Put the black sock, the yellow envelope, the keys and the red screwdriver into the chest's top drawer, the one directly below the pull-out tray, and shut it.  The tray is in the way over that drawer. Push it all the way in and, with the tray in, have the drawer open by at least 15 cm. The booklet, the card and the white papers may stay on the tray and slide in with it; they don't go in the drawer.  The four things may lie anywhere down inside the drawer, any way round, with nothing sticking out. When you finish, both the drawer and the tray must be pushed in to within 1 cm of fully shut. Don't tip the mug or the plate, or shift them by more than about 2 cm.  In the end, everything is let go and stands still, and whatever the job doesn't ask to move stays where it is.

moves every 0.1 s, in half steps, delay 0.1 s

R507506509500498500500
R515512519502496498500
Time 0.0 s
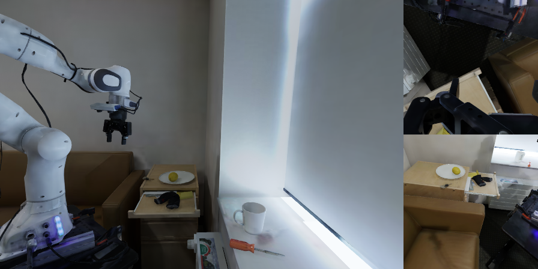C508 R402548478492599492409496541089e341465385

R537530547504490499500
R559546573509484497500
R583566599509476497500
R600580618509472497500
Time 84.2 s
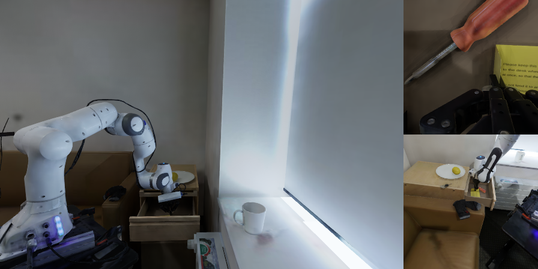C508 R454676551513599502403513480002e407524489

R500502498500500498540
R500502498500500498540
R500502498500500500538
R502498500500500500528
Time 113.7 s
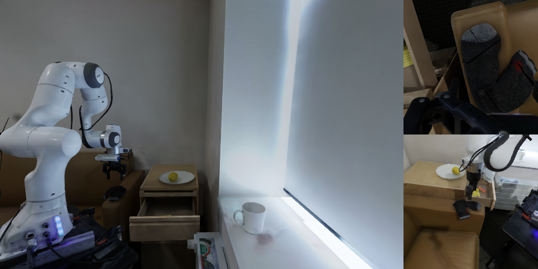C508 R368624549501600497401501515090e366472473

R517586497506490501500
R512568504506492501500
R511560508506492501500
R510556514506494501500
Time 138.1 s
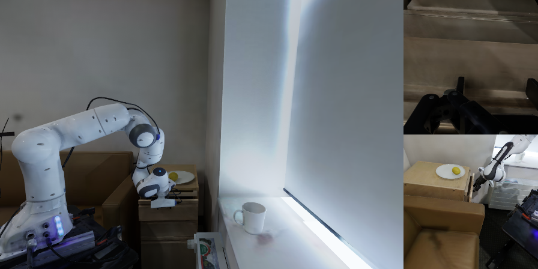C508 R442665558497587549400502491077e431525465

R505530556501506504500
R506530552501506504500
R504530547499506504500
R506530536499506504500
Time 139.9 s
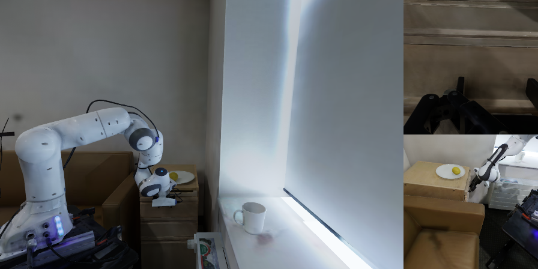C508 R442668565497587549400500493077e429529470

R507506507
R505506507
R505506507
R505506507
R505506507
R505506507
R505504507
R505502507
R503500507
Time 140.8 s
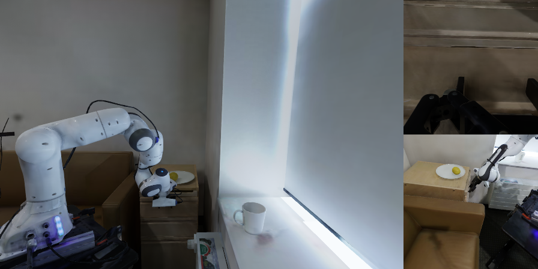C508 R442669566497587549400500493077e428530470

R503498505
R503498505
R501498504
R501498504
R501498504
R501498504
R501498504
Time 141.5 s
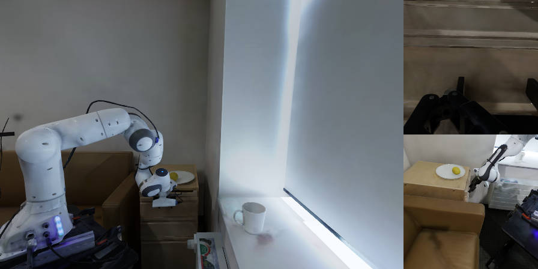C508 R442669566496587549400500493077e428530470

R501498504
R501498504
R501498504
R503494492
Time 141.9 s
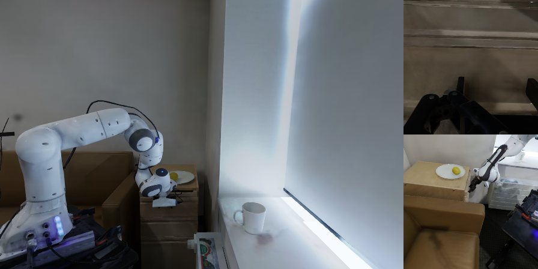C508 R442669566496587549400500493077e428530470

R503490482
R504484462
R506478442
R504468426
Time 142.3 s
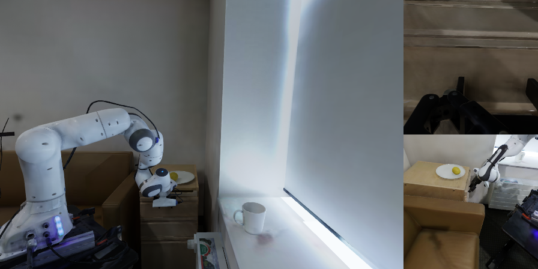C508 R443669565497587549400500493077e429530469

R500460413
R495444406
R491430405
R489414407
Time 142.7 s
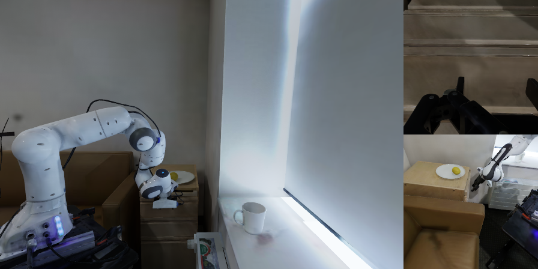C508 R446666557497587550400500495077e433526463

R485402406496496499500
R485394406494496499500
R483388406492496497500
R481392408492496499500
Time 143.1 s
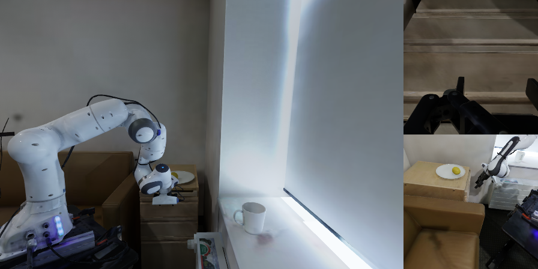C508 R447654550498586550400500495077e434515456

R479398409492496499500
R477418417492496501500
R476438423491496503500
R474460435491496503500
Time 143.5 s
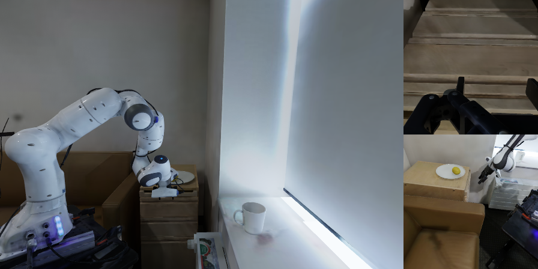C508 R448644545499587550400501495077e433505452

R475476445491496503500
R475486453491496503500
R477490458493498503500
R480490460493498503500
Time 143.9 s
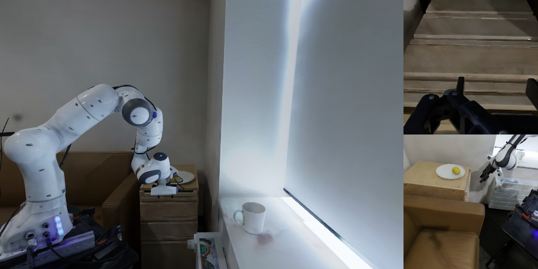C508 R447641543498587549400501495077e432501450

R480490460494498501500
R482490463494498501500
R482490463494498501500
R482490463494498501500
R482490463494496501500
R482490463494496501500
R484490463494498501500
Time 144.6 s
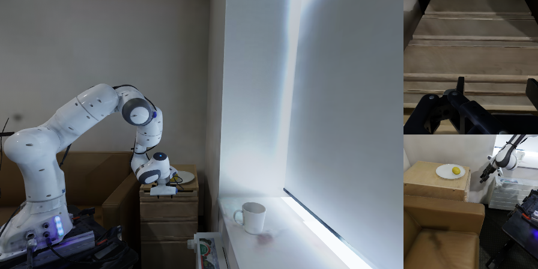C508 R446641542498587549400501494077e432500449

R485492465
R487494467
R487496467
R487498467
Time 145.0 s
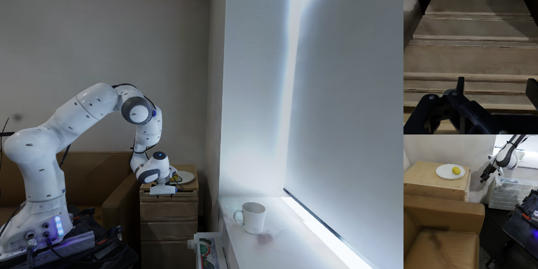C508 R446640542498588548400501494077e431499449

R487498467
R487498467
R489498468
R489498470
R490496472
R492496476
R491498478
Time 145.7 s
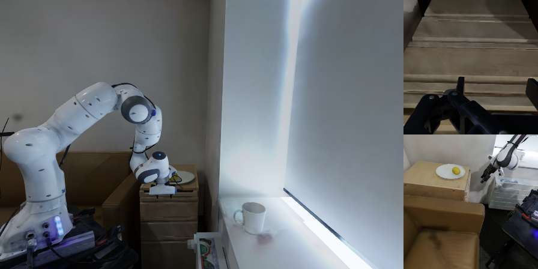C508 R445640541498588548400501494077e431499449

R491498478
R493498481
R493498481
R493498481
R493498481
R493498481
R495498483
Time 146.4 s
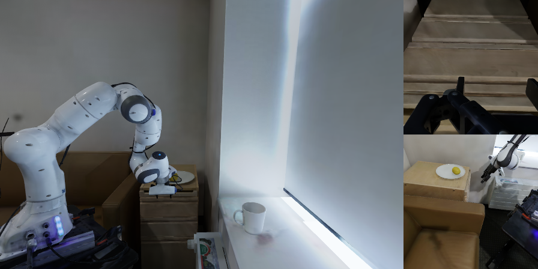C508 R445640540497588547400500494077e431498449

R496498487
R497498491
R498500498
hold
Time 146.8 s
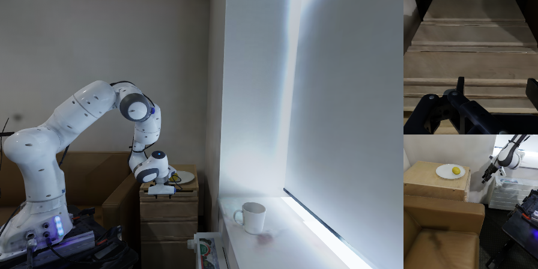C508 R444639538497589546400500494077e430497448

hold
hold
hold
hold
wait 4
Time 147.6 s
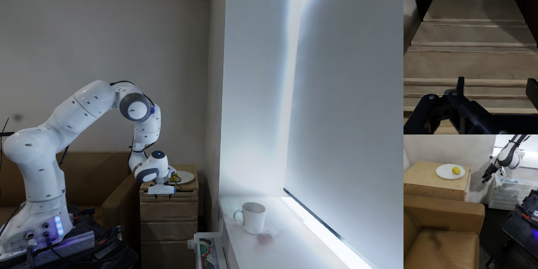C508 R444639538497589546400500494077e430496448

hold
hold
hold
hold
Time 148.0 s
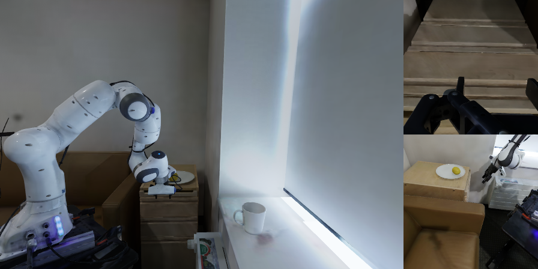C508 R444639538497589546400500494077e430496448

hold
hold
hold
hold
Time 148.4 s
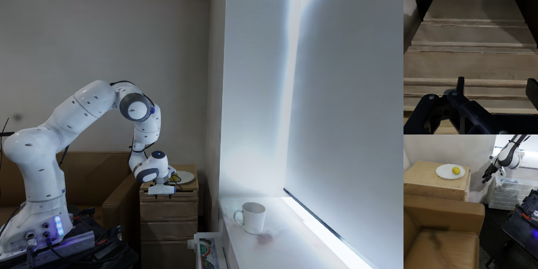C508 R444639538497589546400500494077e430496448

done
